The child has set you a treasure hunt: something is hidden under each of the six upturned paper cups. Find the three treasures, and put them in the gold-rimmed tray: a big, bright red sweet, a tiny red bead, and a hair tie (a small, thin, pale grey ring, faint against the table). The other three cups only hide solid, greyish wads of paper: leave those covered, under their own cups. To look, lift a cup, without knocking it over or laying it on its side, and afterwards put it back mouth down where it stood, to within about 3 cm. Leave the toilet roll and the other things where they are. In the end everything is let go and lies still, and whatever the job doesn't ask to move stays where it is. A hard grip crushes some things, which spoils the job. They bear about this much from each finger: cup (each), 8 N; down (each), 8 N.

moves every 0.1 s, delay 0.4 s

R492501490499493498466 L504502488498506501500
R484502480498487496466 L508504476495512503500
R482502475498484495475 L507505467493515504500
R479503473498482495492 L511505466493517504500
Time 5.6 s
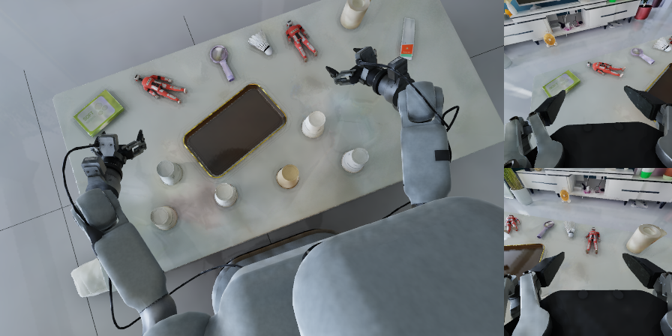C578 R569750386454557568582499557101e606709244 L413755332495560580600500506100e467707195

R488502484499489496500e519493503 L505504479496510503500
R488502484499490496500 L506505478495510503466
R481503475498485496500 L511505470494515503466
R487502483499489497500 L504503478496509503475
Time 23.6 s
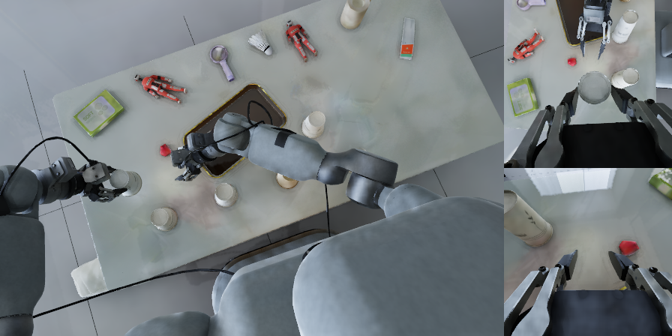C578 R442783307438577485477500597059e570701284 L416750293537591520547500412056e408661193

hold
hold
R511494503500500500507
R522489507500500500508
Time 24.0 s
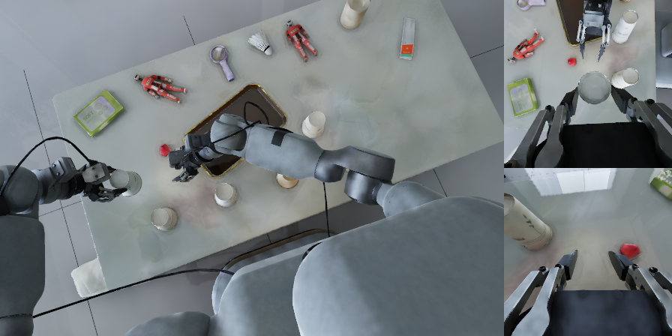C578 R441784306438577485477500597059e570701285 L416750293537591520547500412056e408661193

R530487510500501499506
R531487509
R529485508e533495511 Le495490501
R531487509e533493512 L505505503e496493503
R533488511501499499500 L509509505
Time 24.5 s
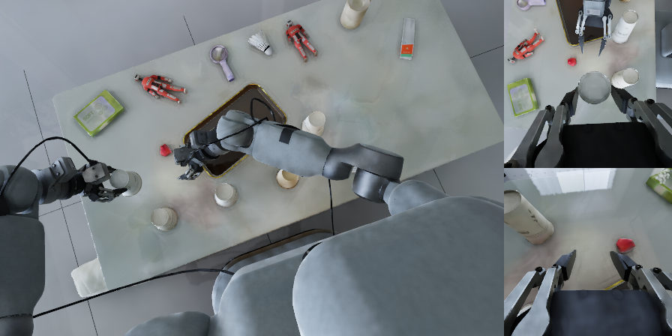C578 R449781310439578486478500597066e577700287 L416750293537591520547500412056e408660193

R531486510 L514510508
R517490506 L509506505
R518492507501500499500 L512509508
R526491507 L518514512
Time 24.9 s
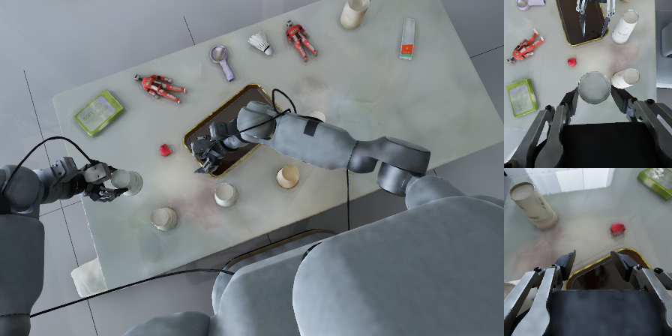C578 R462776313439578485477501597066e590699290 L418751294537591520547500412056e407660194

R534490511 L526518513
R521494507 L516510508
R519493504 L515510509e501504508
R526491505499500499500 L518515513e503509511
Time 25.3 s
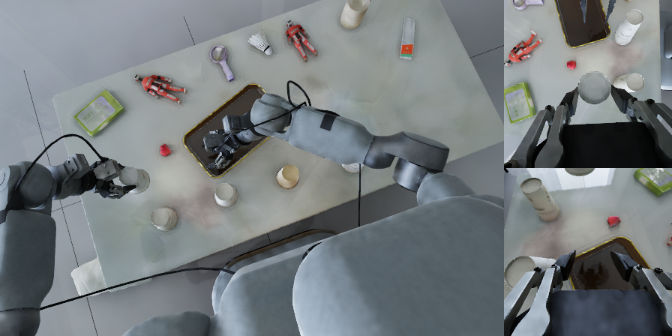C578 R472772317440579486477500597066e599697291 L424756297537591520547500412056e408663196

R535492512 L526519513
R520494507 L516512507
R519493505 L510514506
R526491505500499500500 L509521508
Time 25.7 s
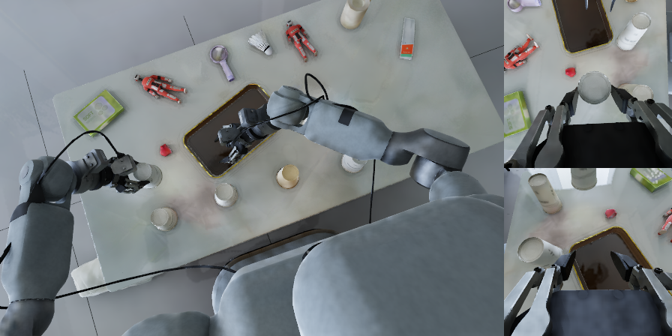C578 R482769320441580486477500597066e607694292 L431761302537591520547500412056e410668199

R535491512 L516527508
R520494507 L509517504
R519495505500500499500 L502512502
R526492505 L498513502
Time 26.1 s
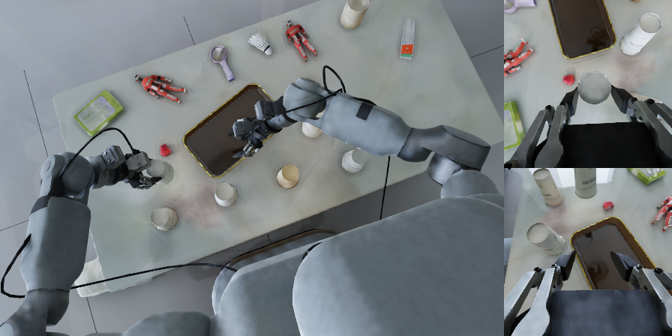C578 R493766324442580486477500597066e615691292 L437768305537591520547500412056e413673202

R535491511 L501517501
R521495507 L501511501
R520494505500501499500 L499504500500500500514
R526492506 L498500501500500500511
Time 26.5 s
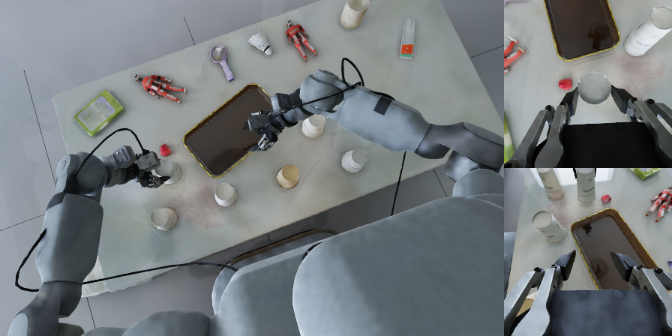C578 R503763327442581486477500597066e623687292 L440774306538591520547500412056e416677205

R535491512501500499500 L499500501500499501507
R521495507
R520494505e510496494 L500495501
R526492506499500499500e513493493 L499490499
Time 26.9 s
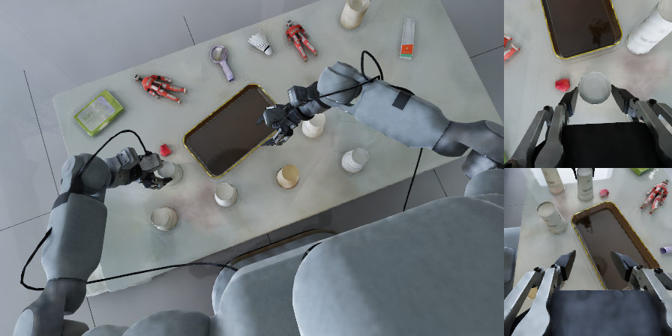C578 R513760330443581487477500597066e630682291 L440777306538590520547500412065e416678206

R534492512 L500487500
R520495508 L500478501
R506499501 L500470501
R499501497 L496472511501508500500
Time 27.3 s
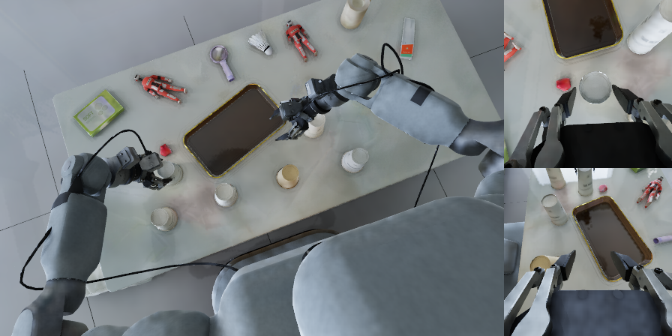C578 R524757334444582487477500597066e636678290 L440776306537591520547500412065e416677205

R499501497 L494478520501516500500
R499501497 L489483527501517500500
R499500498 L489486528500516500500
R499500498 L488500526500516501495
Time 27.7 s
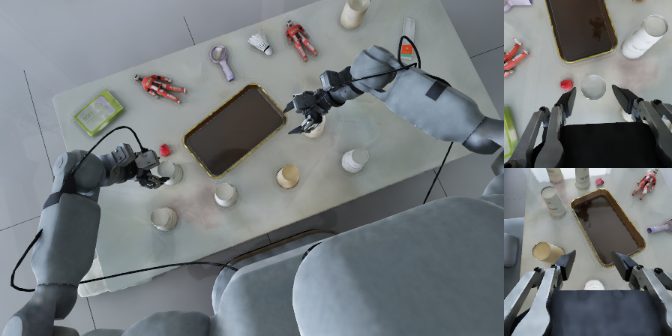C578 R529756336444582488478500598066e639676289 L440766306539591517543499410065e414674207

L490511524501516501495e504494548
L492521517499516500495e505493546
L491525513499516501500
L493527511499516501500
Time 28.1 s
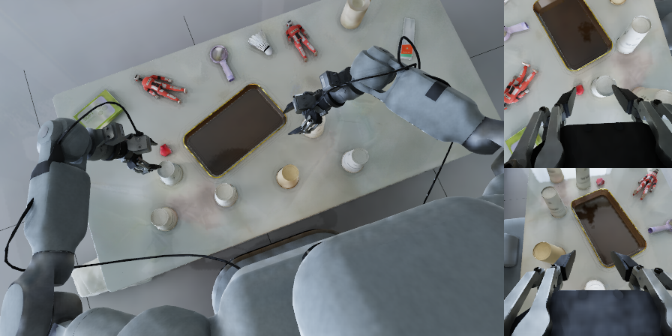C578 R529756336444582487478500597066e639676289 L437761317542591508517501401065e414674223

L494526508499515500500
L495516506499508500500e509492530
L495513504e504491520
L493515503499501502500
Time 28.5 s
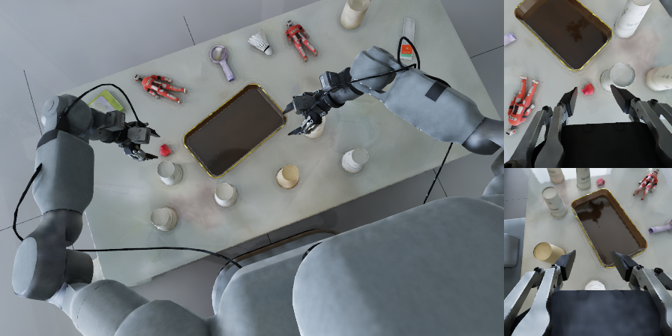C578 R529756336444582487478500597066e639676289 L435771322542591497490501400061e418673241

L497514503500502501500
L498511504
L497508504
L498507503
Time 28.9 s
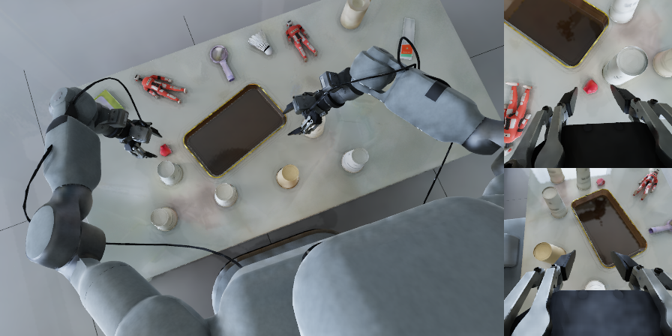C578 R529756336444582487478500597066e639676289 L433778324542591492482500402061e423672251

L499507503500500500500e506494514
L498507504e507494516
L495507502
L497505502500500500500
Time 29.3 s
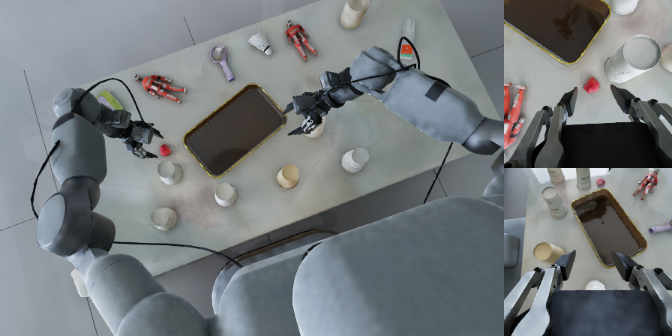C578 R529756336444582487478500597066e639676289 L433781325542591492481500402061e427672256

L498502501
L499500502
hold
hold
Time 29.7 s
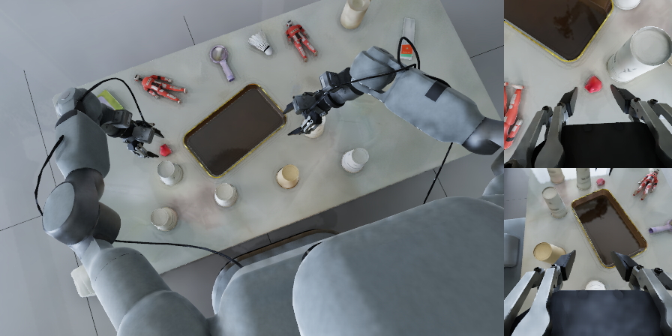C578 R529756336444582487478500597066e639676289 L433784326542590491480500402061e429672260

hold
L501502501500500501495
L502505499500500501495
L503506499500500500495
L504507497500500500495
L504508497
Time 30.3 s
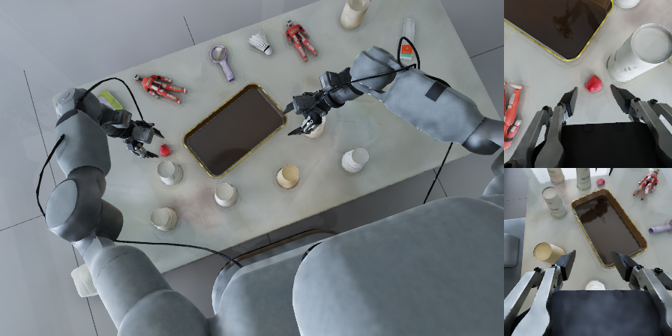C578 R529756336444582487478500597066e639676289 L432784326541591492480500402059e430672261

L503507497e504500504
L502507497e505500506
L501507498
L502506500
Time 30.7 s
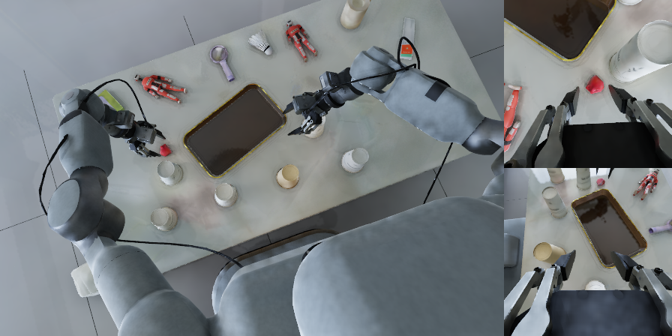C578 R529756336444582487478500597066e639676289 L434787326541591492480501402053e431672261

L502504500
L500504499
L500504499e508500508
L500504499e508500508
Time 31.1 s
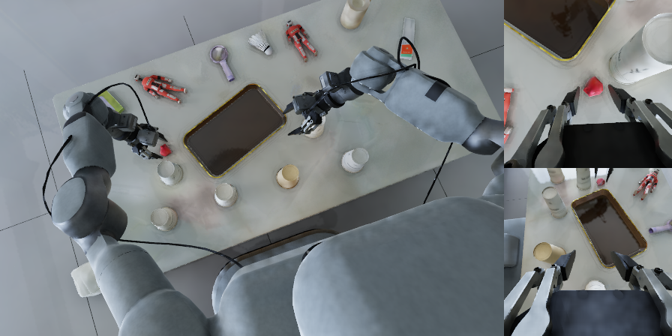C578 R529756336444582487478500597066e639676289 L435789325541591492480500402053e432673262

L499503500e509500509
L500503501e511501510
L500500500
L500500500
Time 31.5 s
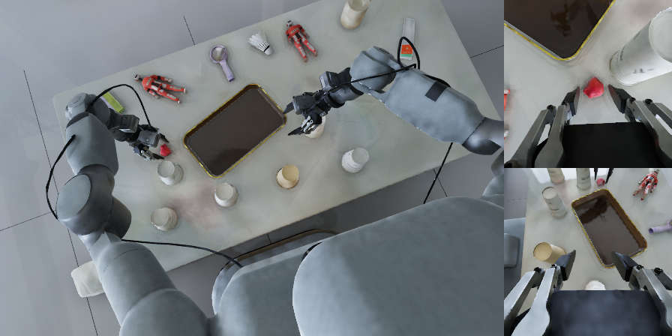C578 R529756336444582487478500597066e639676289 L435791325541591492480500402053e433673263

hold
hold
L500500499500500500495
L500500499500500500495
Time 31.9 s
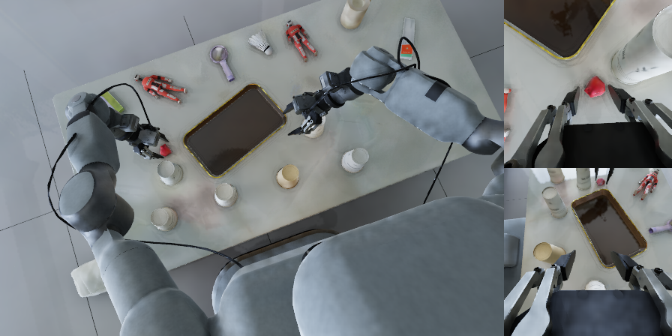C578 R529756336444582487478500597066e639676289 L435791326541591492480500402053e434673264

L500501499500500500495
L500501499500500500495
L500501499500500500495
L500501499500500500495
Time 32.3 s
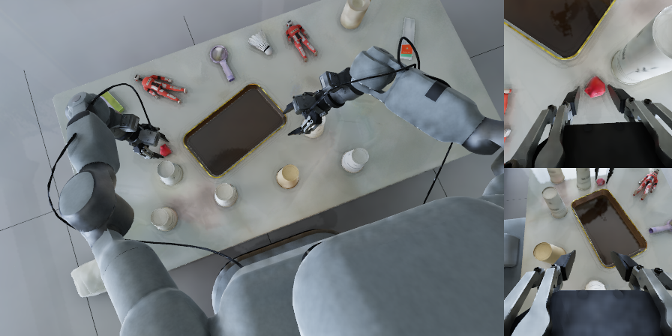C578 R529756336444582487478500597066e639676289 L435791326541591492480501402049e434673264

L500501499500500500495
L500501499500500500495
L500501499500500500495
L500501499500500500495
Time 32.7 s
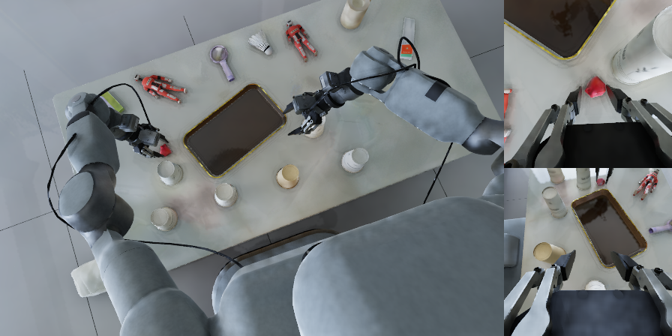C578 R529756336444582487478500597066e639676289 L435791326541591492480501402044e434673264

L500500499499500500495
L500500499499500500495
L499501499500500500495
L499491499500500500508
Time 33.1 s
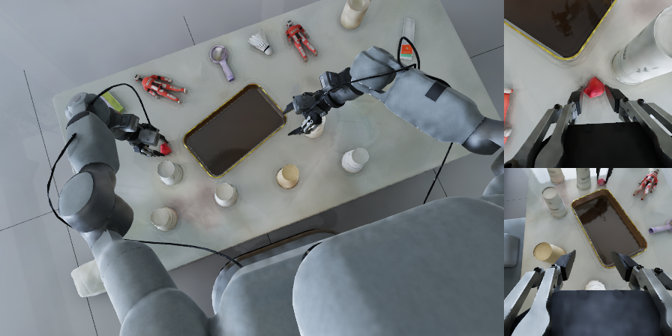C578 R529756336444582487478500597066e639676289 L435791326541591493480501402039e434673264

L500481499
L502466503
L505456507
L505470507
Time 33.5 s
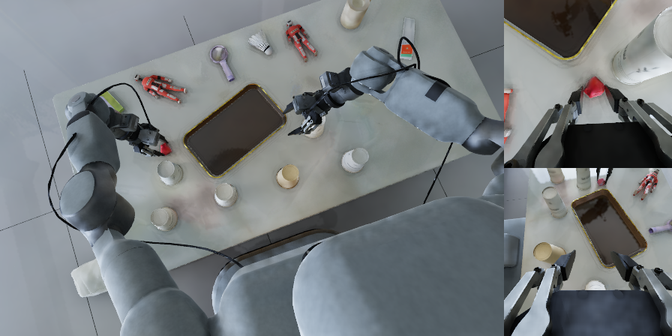C578 R529756336444582487478500597066e639676289 L434790325541591491480500402039e432672262

L504487508
L504497504
L502498503
L502498503
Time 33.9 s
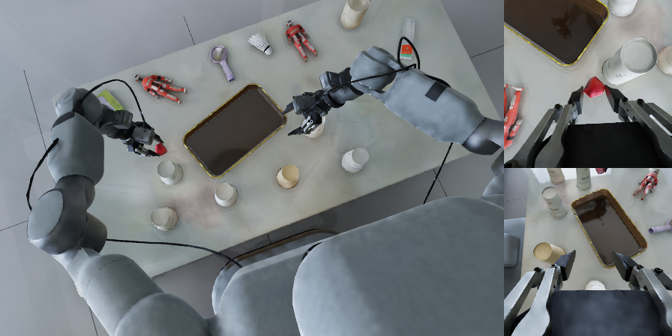C578 R529756336444582487478500597066e639676289 L434778325541591492480500402039e423669255

L502498503
L502498503
L501499502
hold
hold
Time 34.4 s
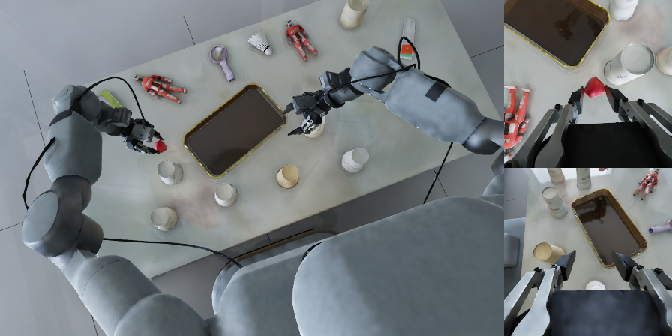C578 R529756336444582487478500597066e639676289 L434778325541591492480500402039e422668254

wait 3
L513499503
L527499505
L536500506
L537502504
L532501503
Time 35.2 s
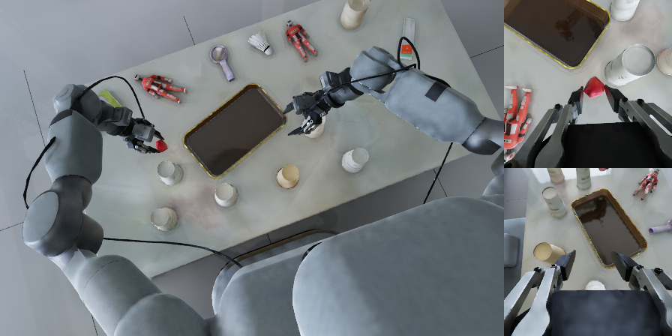C578 R529756336444582487478500597066e639676289 L436777326541591492481500402039e422669254

L533501504
L534502504e503499506
L534502504e503498507
L532503503
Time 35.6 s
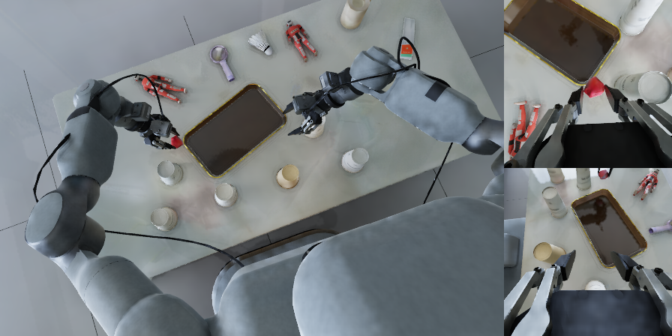C578 R529756336444582487478500597066e639676289 L450777329542591492480501402039e423670254

L534504506
L532504505
L529514502
L525523502
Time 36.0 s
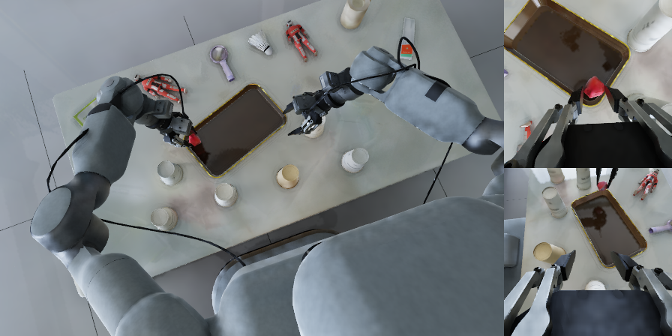C578 R529756336444582487478500597066e639676289 L463777331541591492481500402039e425670256

L520522500
L509522499
L502524499
L500517497499500501514
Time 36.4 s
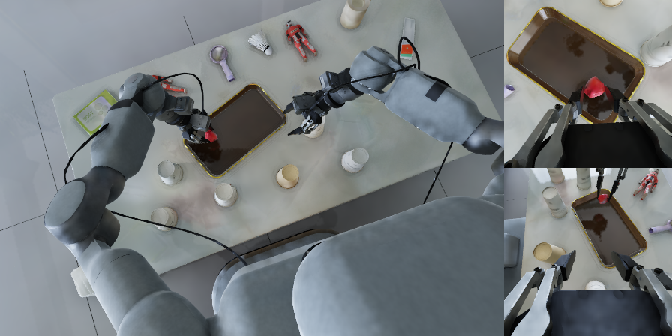C578 R529756336444582487478500597066e639676289 L476782334542591493480501402039e430673260

L499507496499500501514
L498502499500500500510
L498501499
L498501499
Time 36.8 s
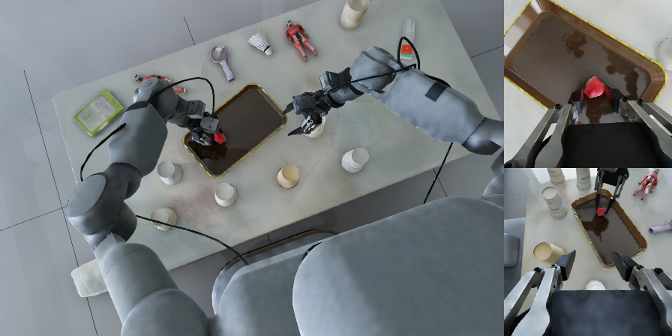C578 R529756336444582487478500597066e639676289 L479789333541591492480500402042e435676262

hold
hold
L500491493500496500500
L500480487500492500500
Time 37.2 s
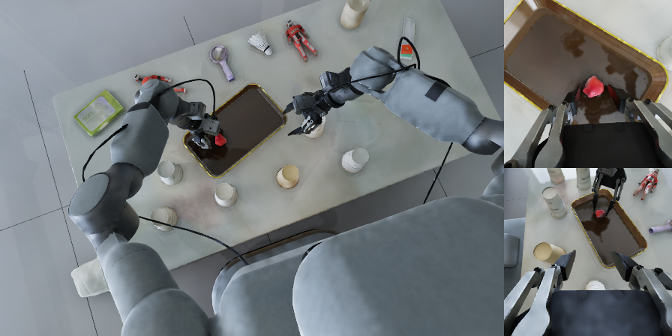C578 R529756336444582487478500597066e639676289 L479789333541591492480500402052e434676260

L503467479500489499500
L507459475501486499500
L508459468501485499515
L509462461501486499515
L509473460501488499510
L509482462500489498500
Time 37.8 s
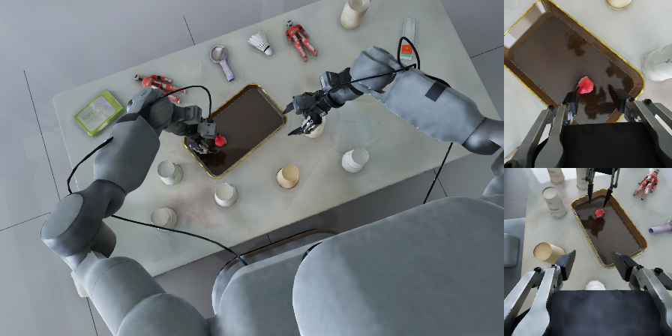C578 R529756336444582487478500597066e639676289 L477778326541591499499500400052e423673248

L508487465500490498500
L505492465500490499500
L505496464500490499500
L505499465499491499500e497495463
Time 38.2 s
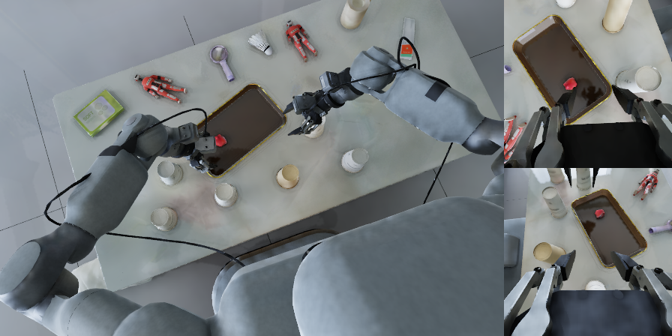C578 R529756336444582487478500597066e639676289 L478767312541591509520501402066e411668228

L504499476499495499500e499498476
L504499482500495499500
L502500484500494500500
L503501481499495500500
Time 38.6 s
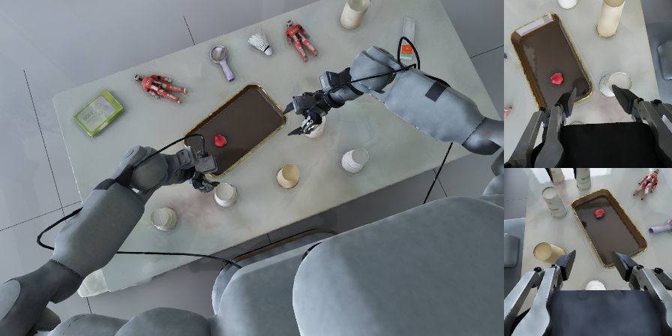C578 R529756336444582487478500597066e639676289 L479765298539591515534501406066e408665213

L503500486499496500500
L501500489
L501500491500498499500
L501500491500497499500
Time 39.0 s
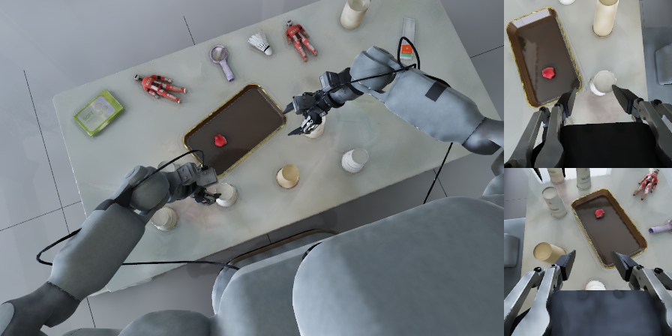C578 R529756336444582487478500597066e639676289 L479765292538591518541501409066e407663206

L501500491
L502500492500498500500
L501500494
L502500495
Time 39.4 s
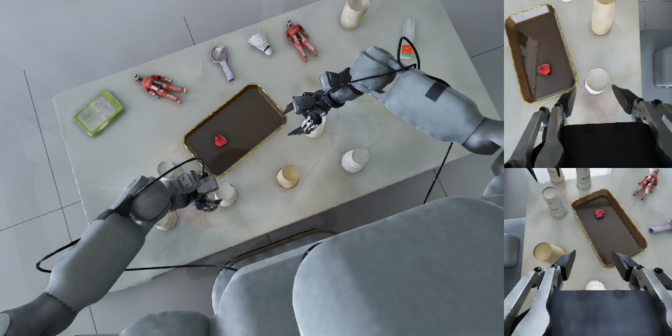C578 R529756336444582487478500597066e639676289 L479766288537591519545500411066e407662202

hold
hold
hold
L506511503500499500500
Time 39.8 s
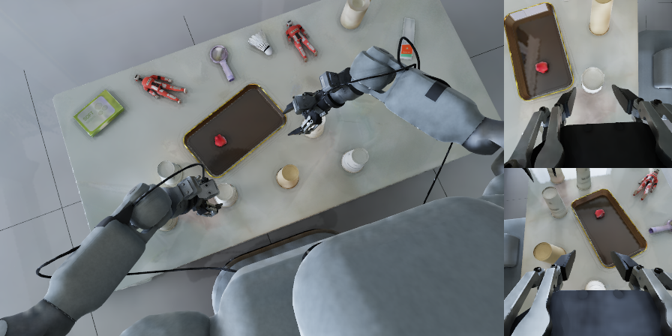C578 R529756336444582487478500597066e639676289 L480766286537591520546501411066e406661200

L512521508
L513529506499500499495
L509532503499500500495
L503521501499499501495
L502507498499500500495
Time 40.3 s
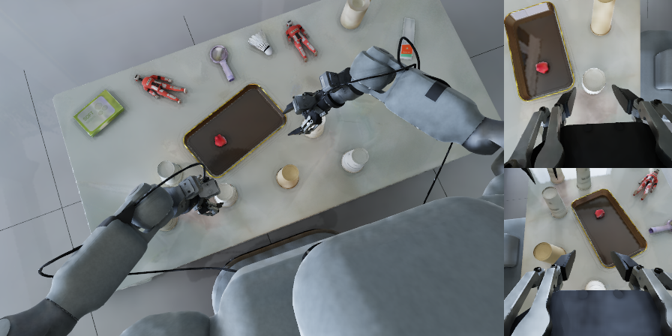C578 R529756336444582487478500597066e639676289 L482769288537591521547501412066e408664201

L500501500500500500495
L500501500500500500495
L500500500500500500495
L500500500500500500495
